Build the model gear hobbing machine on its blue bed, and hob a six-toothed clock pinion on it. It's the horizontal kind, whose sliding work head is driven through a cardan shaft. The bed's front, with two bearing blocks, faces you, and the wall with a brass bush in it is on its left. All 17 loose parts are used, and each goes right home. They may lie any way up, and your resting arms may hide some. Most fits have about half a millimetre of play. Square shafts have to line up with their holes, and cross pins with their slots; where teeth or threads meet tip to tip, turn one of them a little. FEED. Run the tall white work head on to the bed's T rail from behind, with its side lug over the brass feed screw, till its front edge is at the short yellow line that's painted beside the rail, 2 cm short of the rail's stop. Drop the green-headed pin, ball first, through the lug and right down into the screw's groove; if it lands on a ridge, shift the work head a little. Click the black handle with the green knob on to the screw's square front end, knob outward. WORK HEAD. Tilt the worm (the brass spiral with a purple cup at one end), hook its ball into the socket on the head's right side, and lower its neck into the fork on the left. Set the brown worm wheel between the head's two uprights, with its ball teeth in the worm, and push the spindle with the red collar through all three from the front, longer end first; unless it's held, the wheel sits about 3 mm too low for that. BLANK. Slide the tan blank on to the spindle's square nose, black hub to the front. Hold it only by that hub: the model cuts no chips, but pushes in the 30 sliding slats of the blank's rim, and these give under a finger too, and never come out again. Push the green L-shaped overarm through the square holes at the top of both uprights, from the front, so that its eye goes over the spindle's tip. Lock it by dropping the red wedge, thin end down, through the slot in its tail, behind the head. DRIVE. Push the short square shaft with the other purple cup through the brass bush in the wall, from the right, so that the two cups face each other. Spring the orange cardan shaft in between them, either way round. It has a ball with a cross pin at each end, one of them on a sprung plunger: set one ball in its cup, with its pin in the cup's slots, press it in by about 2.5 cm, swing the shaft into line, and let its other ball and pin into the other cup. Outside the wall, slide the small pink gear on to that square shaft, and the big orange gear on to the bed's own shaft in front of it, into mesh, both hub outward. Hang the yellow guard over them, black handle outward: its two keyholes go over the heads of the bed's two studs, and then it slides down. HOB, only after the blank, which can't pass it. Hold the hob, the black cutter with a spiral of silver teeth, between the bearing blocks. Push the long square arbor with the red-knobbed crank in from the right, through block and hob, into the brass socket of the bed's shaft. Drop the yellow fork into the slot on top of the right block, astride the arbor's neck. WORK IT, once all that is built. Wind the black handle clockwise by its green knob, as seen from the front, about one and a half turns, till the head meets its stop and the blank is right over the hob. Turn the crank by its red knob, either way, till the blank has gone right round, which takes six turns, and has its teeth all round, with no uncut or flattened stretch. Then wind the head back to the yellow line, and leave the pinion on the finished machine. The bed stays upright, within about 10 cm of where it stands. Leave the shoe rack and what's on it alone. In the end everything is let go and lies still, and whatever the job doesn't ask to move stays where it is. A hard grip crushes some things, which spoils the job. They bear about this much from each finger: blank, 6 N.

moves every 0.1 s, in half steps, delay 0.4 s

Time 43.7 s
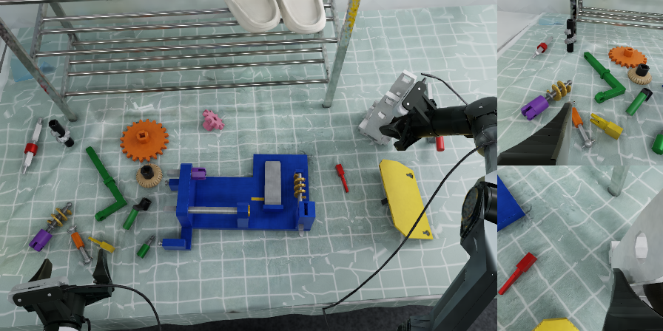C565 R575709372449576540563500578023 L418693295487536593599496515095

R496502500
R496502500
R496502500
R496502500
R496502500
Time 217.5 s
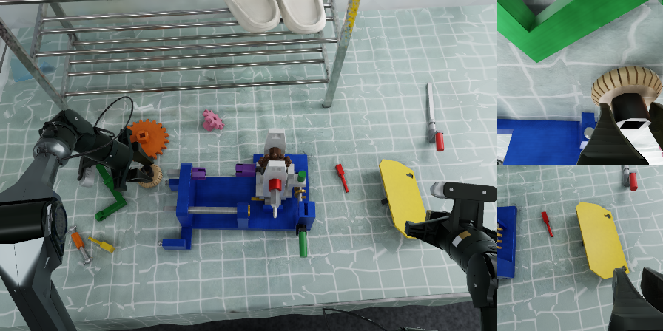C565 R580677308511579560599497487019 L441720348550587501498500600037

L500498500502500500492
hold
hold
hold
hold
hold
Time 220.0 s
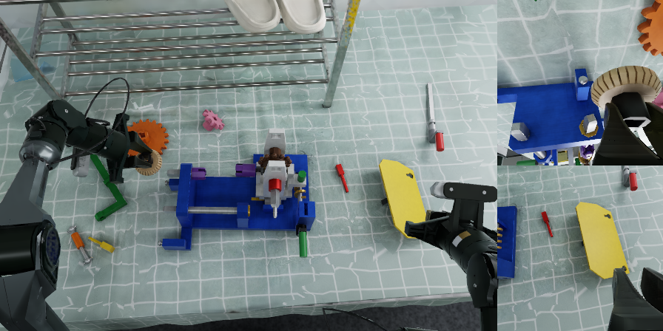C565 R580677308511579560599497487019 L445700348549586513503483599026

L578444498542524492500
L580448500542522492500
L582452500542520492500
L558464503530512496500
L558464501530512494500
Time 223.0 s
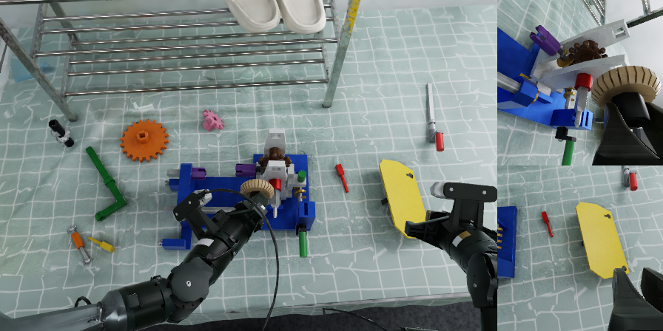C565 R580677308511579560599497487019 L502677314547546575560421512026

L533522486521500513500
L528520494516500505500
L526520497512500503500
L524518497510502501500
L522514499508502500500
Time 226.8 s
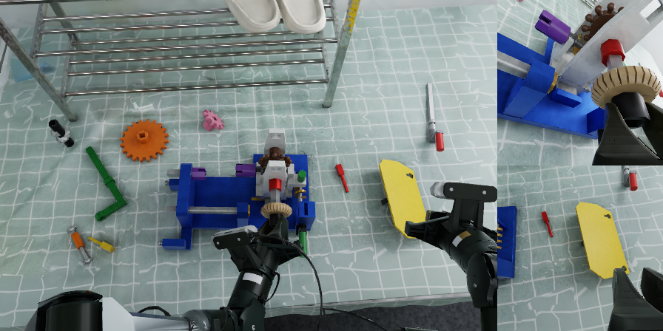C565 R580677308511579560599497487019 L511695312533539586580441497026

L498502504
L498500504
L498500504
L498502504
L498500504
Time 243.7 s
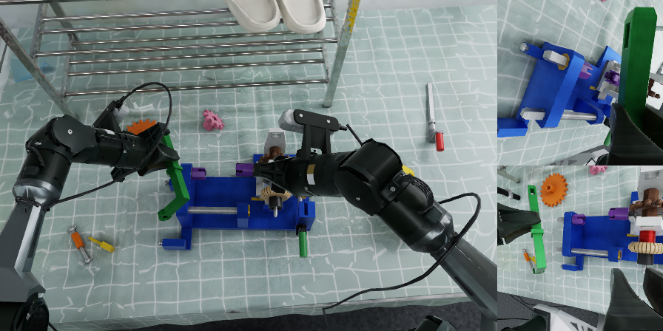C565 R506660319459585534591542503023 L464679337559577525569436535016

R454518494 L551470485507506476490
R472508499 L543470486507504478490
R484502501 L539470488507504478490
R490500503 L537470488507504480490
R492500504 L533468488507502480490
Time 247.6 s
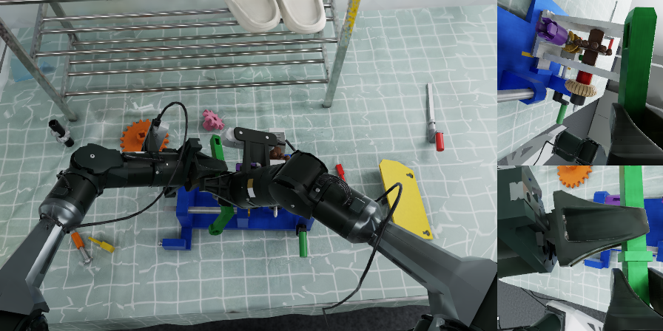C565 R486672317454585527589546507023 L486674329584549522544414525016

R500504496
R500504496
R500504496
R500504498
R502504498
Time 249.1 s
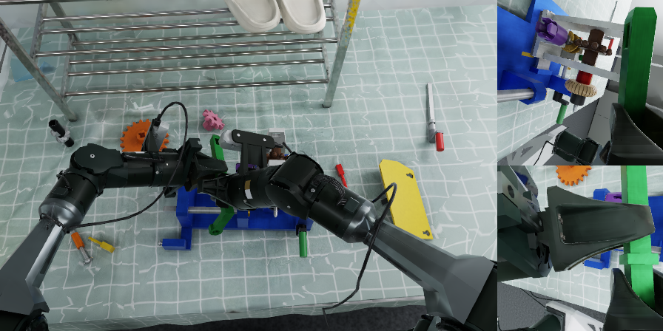C565 R485675317454585526589546506023 L486674329584549522544414525016

R502498500500500500485
hold
L500500500500500500518
L500500500500500500518
L500500500500500500514
L500504500
L500506500
L500506500
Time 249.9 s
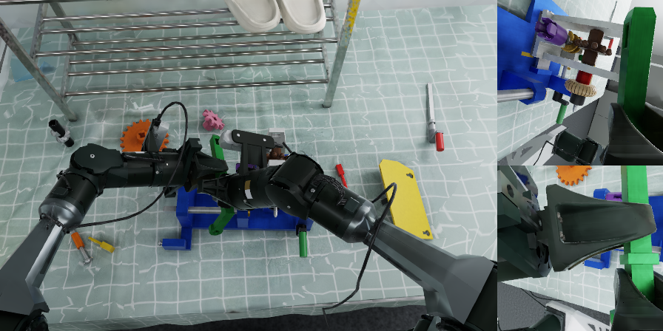C565 R485675317454585526589546506016 L487673329585549522543413525025

L500506500
L500506500
L500506500
L500504500
L500504500
L500504500
L500504500
L498504502
L498504502
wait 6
R517502483501502488490 L472492491500500504500
R536504464499502476490 L445484481502500508500
R544504458500504470490 L435480475501500510500
R556508457502508464490 L431490470509498521500
R564514455506510460490 L431508470512496531500
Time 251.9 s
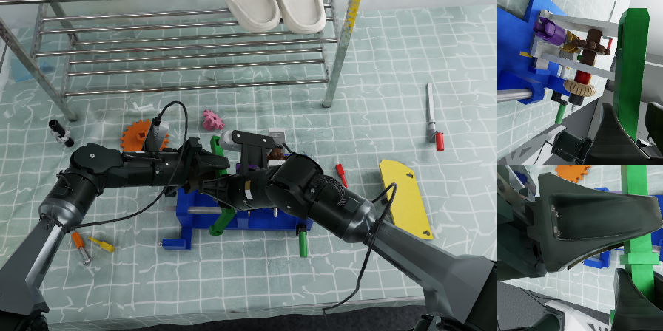C565 R486675317455586525589545506016 L486673329585549522543414525033

R552512467506510468490 L449512477511498525500
R556524467510514470490 L447518475510498529500
R562536463514516467490 L441520473512498531500
R554532471513514473490 L451516477511498527500
R558536473519514473490 L447516479512498529500
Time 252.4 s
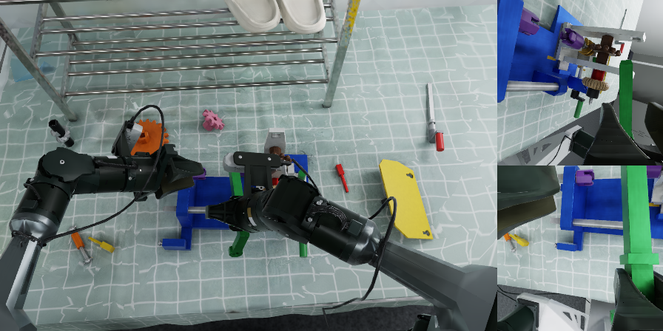C565 R494675307473593526596526505016 L474672325578558525554419522033

R560542471527514475490 L441518477514498533500
R551536479525512479490 L451514481513498527500
R543528512525512483490 L443514481514496531500
R540522542527508487490 L433516478516496535500
R530514542521506489490 L421516476518494541500
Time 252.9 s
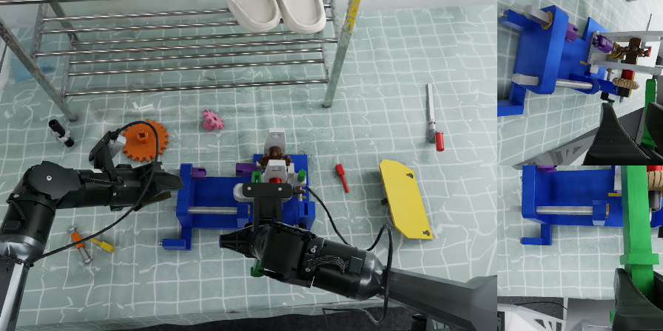C565 R503680298491593536600509501016 L464675321566570529568429517033

R521508527514504493490 L415516475520496545500
R507504516508504496490 L413514475518494545500
R507506512506502498490 L413510475518494545500
R505506510506502498490 L413508475518494545500
R505506510504502496490 L413504475518494545500
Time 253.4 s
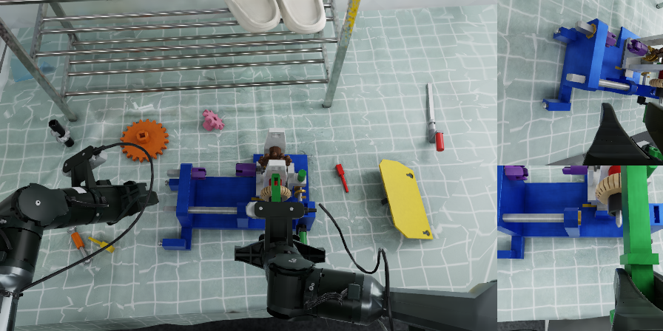C565 R510684299501588548600500497016 L451678315547580536583446512033

R504504506 L415500473516492545500
R502506502 L415496473516492545500
R500508498498500498490 L421494474514492541500
R500508496 L431492476512492535500
R498510496 L443492481510494529500
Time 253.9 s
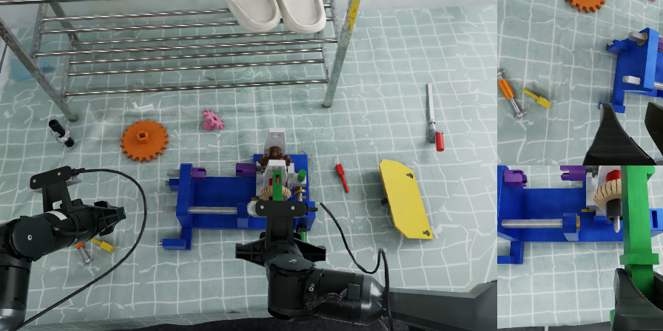C565 R511685301501586550600500497016 L434680310520587545595472511033

R500510496 L464494490509496521500
R500508496 L470494492507496516500
R498508496 L472494493507496516500
R498508496 L474492491507496514500
R498508496 L476494493507496512500
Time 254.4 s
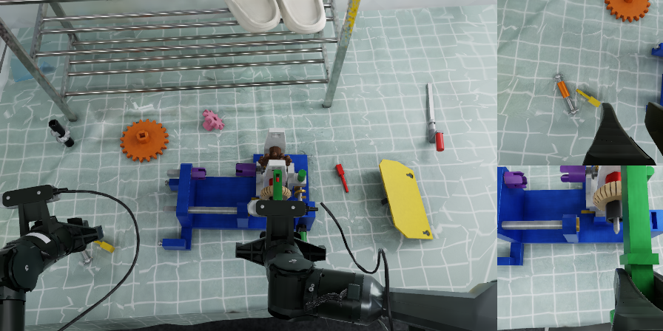C565 R511684301501586551600501496016 L421679304497586551599495514033

R500506496 L478494495507498512500
R500506498 L478494495507498512500
R500504498 L478492495507498512500
L480494495507498510500
L486494497506498508500
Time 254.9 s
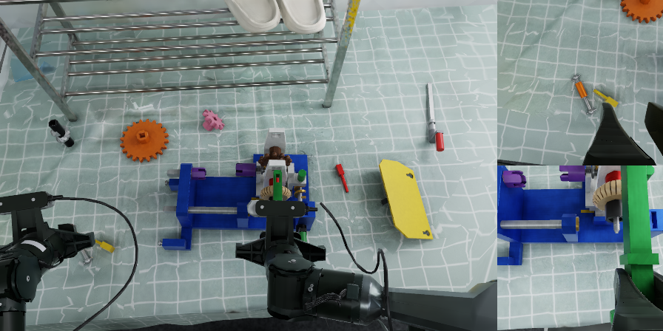C565 R511685301502586551600500496016 L416678302488585552599504515033

L492496502506500504500
L494496502506500504500
L498496502
L498496502
L498496504
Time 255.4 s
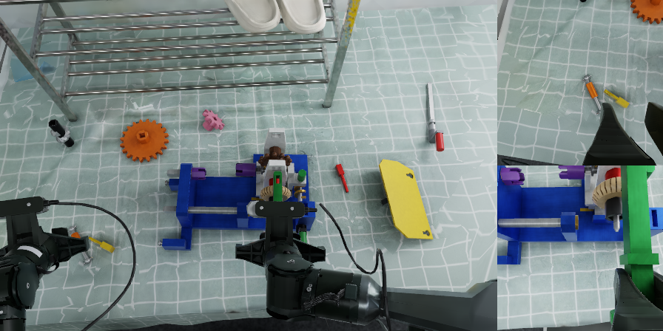C565 R511686300502587550600499496016 L413678301483583553598510516033

L498498504
hold
hold
hold
hold
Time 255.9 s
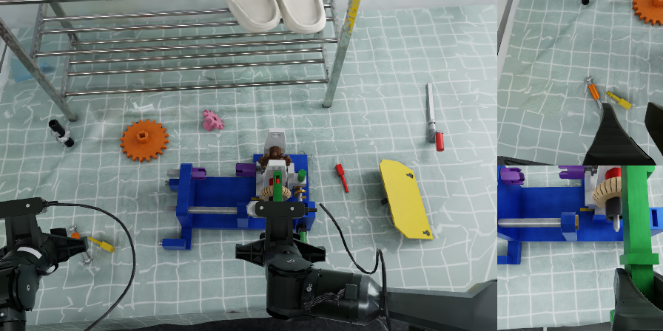C565 R511686300502587550600499496016 L413677301482582555598511516033

R500500504498498500490
R502502506498496500490
R502500506
R502500506
R499498510
R497496512
R499496510
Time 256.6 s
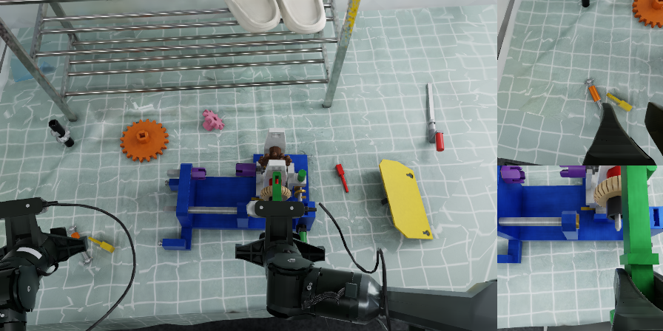C565 R511686300502587549600500497016 L413677301482581555598511517033

R500496508
R498494506
R498494504
R498494504
R496494504
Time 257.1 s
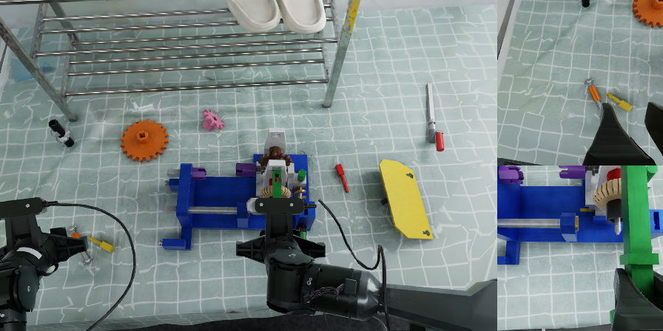C565 R511686302502587549600499498016 L413677301482581555598511517033

R496494504
R496494502
hold
hold
hold
hold
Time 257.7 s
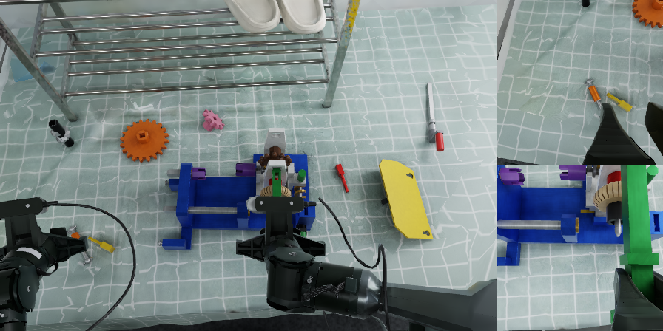C565 R511686302502587549600499498016 L413677301482581555598511517033

R500500502
R500500506
R502502506
R500502504
R500500504
R500500506
R500500506
R500500504
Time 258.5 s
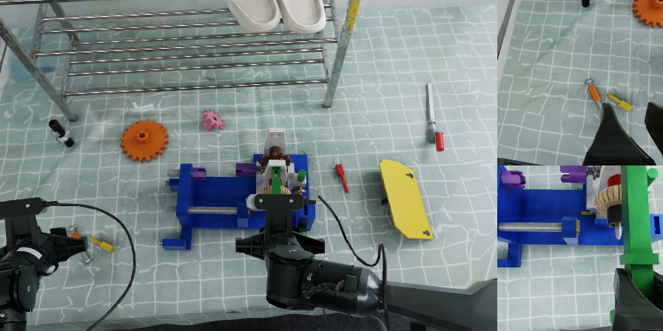C565 R511686303502587549600499498016 L413677301482581555598511517033

hold
hold
hold
hold
R498500504
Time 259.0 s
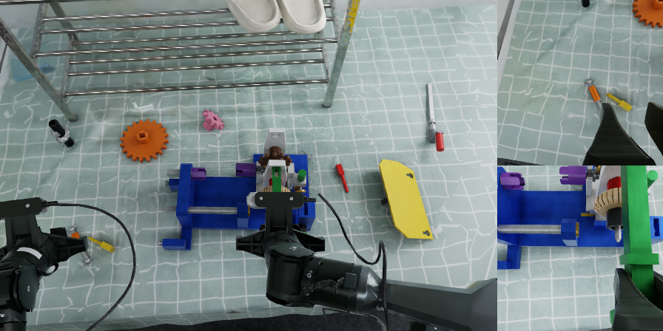C565 R511686304502587549600499498016 L413677301482581555598511517033

R498500508
R498500506
R498502504
R500500508502498500490
R499498512
R501498516504498500490
R499498514
R499498514
R499500518502500500490
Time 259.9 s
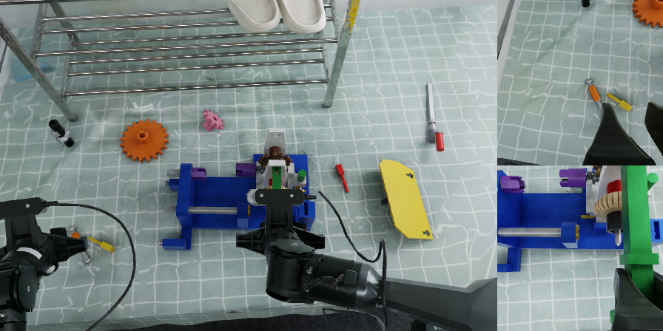C565 R511686305501587549600500498016 L413677301482581555598511517033

R499498522
R499498522
R501498518
R501498516
R499498518
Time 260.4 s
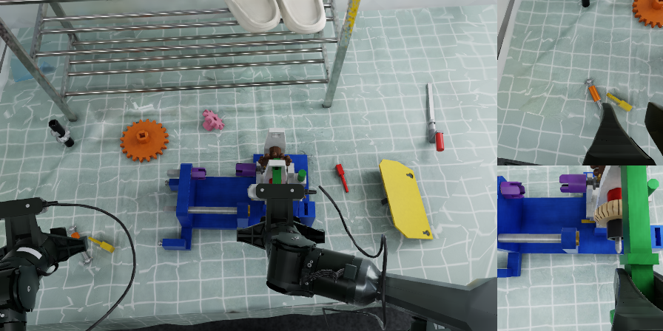C565 R511686308501587550600500497016 L413677301482581555598511517033

R499498516
R499498516
R499498516
R499498516
R499498516
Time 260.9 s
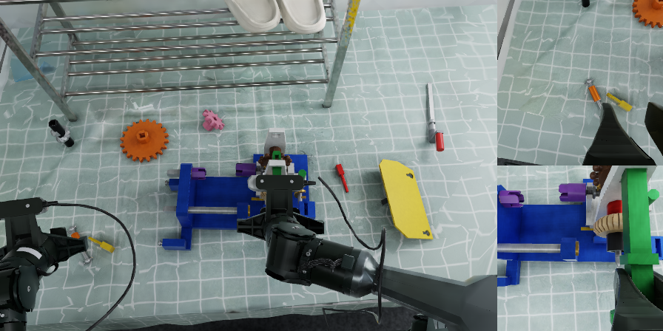C565 R511686312501587550600500498016 L413677301482581555598511517033

R499498516
R499498514
R499498516
R499498516
R499498514
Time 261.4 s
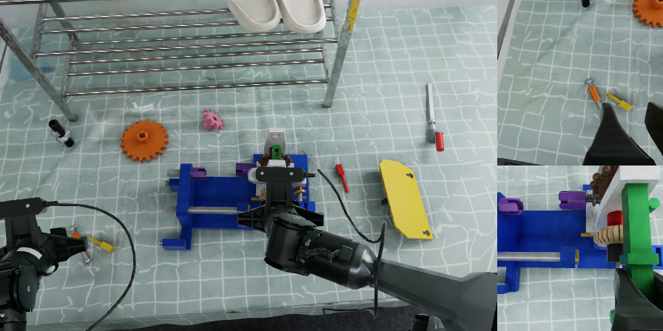C565 R511686315501587550600500498016 L412677301482581555598511517033

R499498514
R499498516
R499498516
R499498516
R499498516
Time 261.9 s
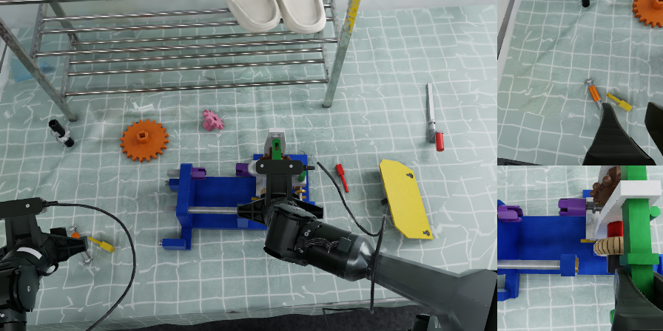C565 R511686318501587550600500498016 L412677301482581555598511517033

R499498514
R499498514
R499498516
R499498516
R499498516
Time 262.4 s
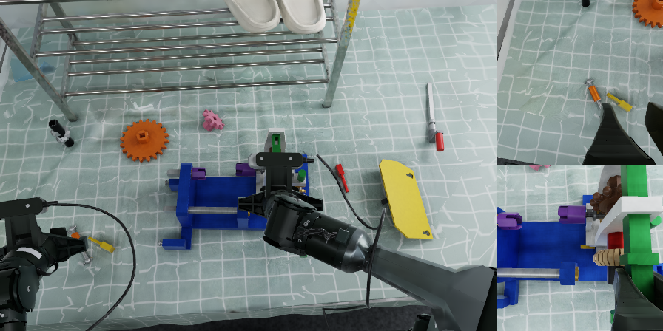C565 R511686321501587550600500498016 L412677301482581555598511517033

R499498518
R499498516
R499498516
R499498516
R499498514
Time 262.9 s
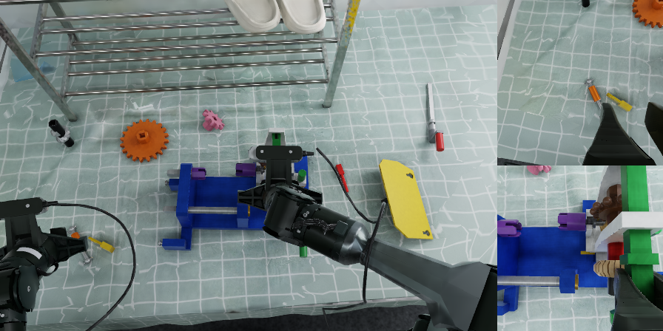C565 R511686324501587550600500498016 L412677301482581555598511517033

R499498514
R499498514
R501494516504500500490
R503492518
R505490518508500500490
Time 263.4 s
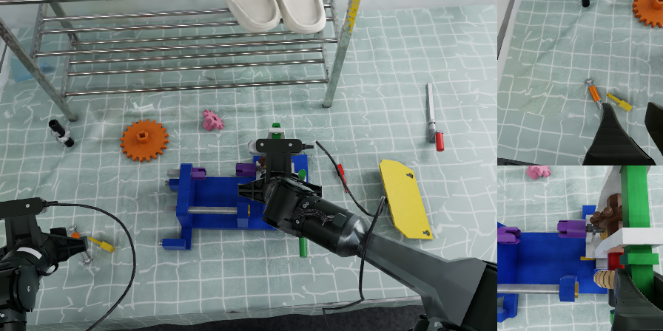C565 R511686327501587549600500498016 L412677301482581555598511517033

R505490516508500500490
R503490514506500500490
R505490514506500500490
R504494508
R504496504502500498490
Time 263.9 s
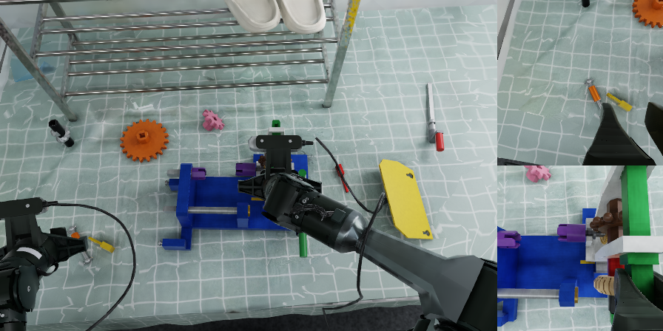C565 R511686329501587550600500498016 L412677301482581555598511517033

R504500498
R504500496500500498490
R502502492
R503504488498500498490
R500502492498500500490
R498498498500500502490
hold
hold
R498500496
R498500496
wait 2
R500500500500500500518
R502500502500500500518
R504500502500500500513
hold
R504500498
R506500498
R506500498
R506500498
R504502498
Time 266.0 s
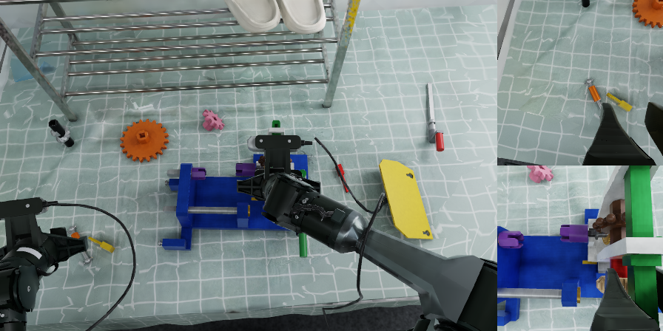C565 R511686329500587550600501498032 L412677301482581555598511517033

R504502498
R504502498
R504502498
R504502498
hold
R509464482498500498500
R518428465496498498500
R539422484492492496495
R554436507490488495495
R561456525488486493500
R566474534488484495493
R568482538488482495493
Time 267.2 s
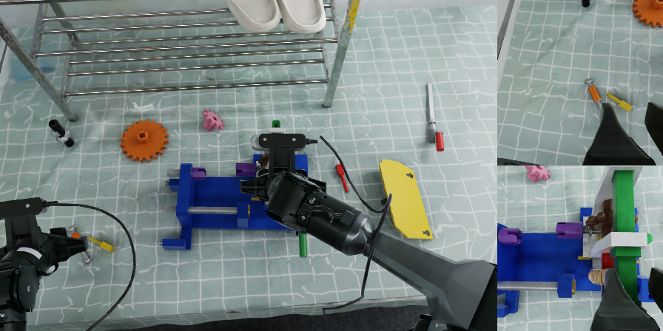C565 R513680326502588548600499499032 L412677301482581555598511517033

R564488535490484497500
R562498539492484498500
R562506543492484500500
R558508545492484502500
R548528543490486501500
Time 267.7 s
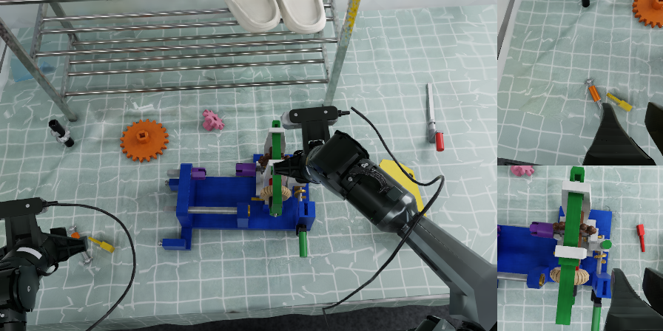C565 R527673331501592540600495508022 L412677301482581555598511517033

R540550542486486501500
R536562540486488499500
R530574534484490499500
R525584527482494499500
R519582525482496499500
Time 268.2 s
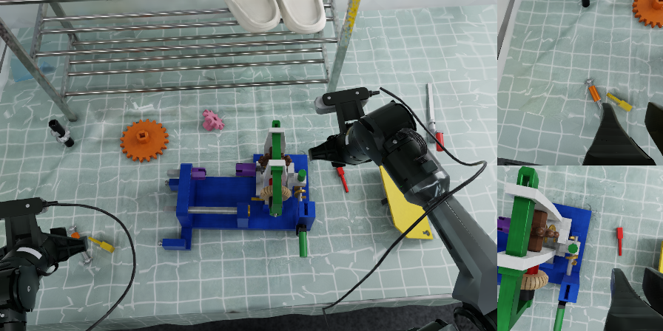C565 R541676338499595531598495517022 L412677301482581555598511517033

R517584521482498499500
R517584517482498499500
R515582513482498499500
R509558511488500499500
R508550508492500502500
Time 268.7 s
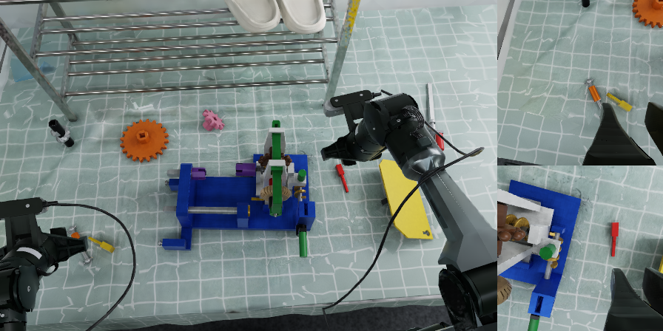C565 R548690342499598518597497523022 L412677301482581555598511517033

R506546506492500502500
R506546506492500502500
R506542504492500502500
R506536506
R504532506496502502500
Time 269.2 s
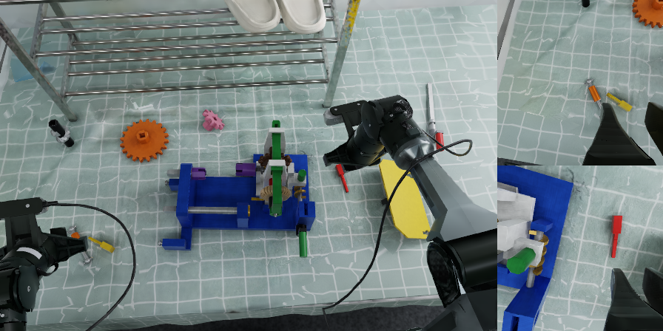C565 R551702343500600507597498524022 L412677301482581555598511517033

R504530506
R502528506496502502500
R502528506
R502526506496500500500
R502520506
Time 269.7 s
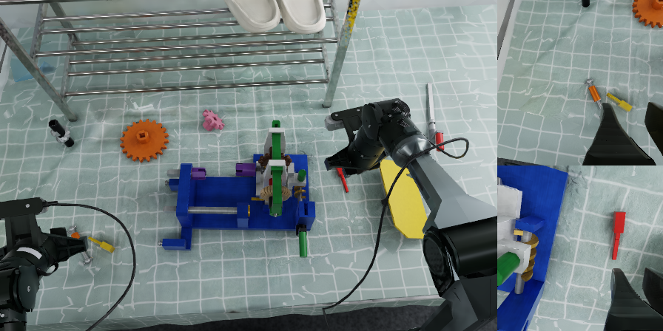C565 R553708342500600503597500524022 L412677301482581555598511517033

R500516506
R500512506
R500510506
R500510506
R500510506
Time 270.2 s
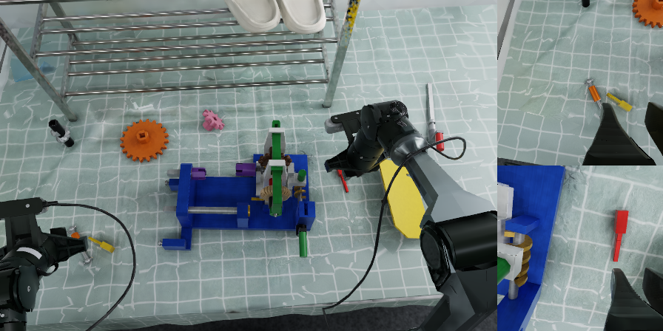C565 R553711342500600500597500524022 L412677301482581555598511517033

R500508506
R500506506
R500502504
hold
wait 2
R500518502502500498500
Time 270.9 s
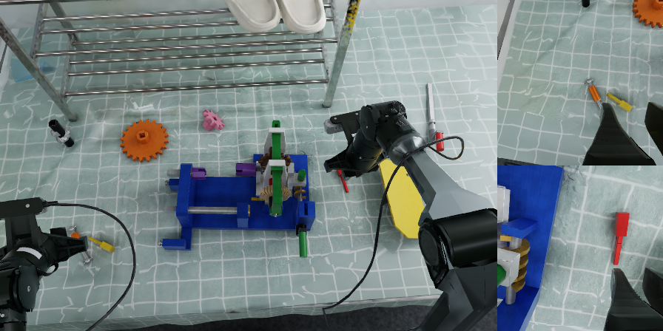C565 R553712342500600500597500524022 L412677301482581555598511517033

R502536502502502496500
R502548500
R500548496
R500540498
R500526498
R500520496
R500520496
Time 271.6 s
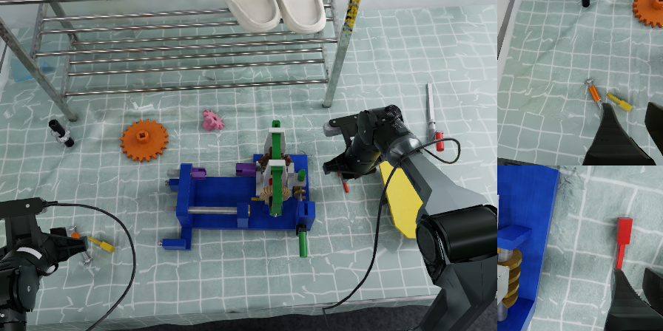C565 R553717343500600501597500523022 L412677301482581555598511517033

R500522494
R500522494
R498522494
R498522494498498498500
R498514494
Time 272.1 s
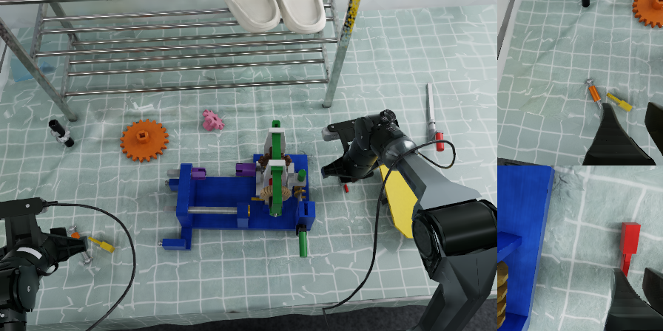C565 R553722343500600501597500523022 L412677301482581555598511517033

R500508494
R498504494
R498504494
R500504494
R500504494
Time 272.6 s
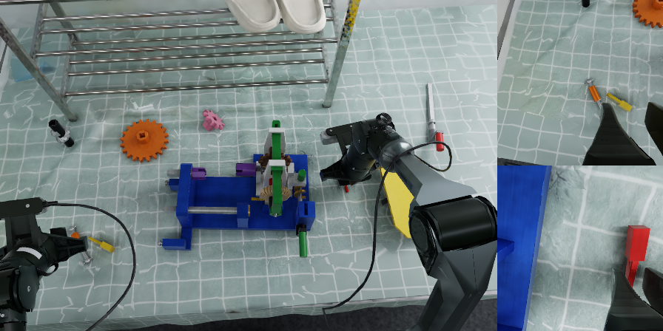C565 R553725343500600501597500523022 L412677301482581555598511517033

R500504496
hold
hold
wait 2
R500500500500500502478
R500500500500500502478
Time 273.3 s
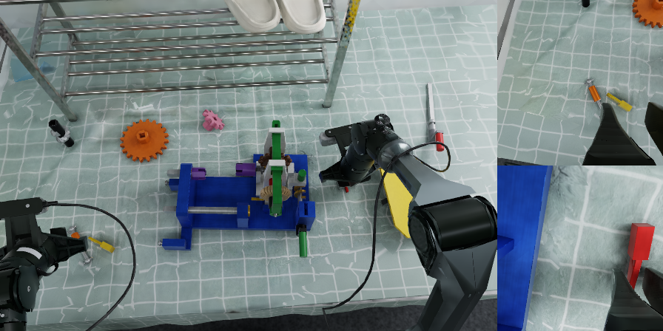C565 R553726343501600500597499524022 L412677301482581555598511517033

R500500500500500502493
R498500500500500502495
R498500498500500502495
R498500498500500500495
R496470498502498498495 L493496512504502506500
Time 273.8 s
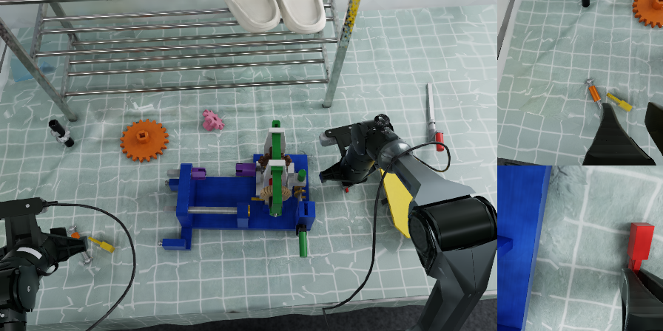C565 R553726343501600500597499524005 L412677301482581555598511517033

R494440498504496496495 L487492523509506515500
R496414498506496496495 L482490533513508519500
R496418502506496496495 L484492529511508517500
R492414502512492493495 L486488531513510519500
R484410497517488491495 L486486533515512521500
R480400495521486489495 L486484537517514523500
R486424497516490493495 L491488528511510517500
